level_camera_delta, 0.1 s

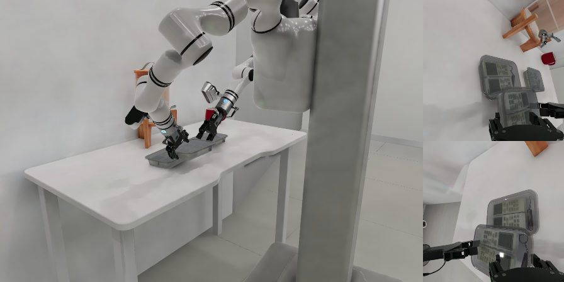R -32 342 1166, -50 70 -51, 29 70 66, 62. L -105 337 1058, 18 69 70, 48 -69 55, 62. Camera 425, 0 28 96, 100 0 0

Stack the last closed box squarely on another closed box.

R453493530503500505500 L465499531501499500500
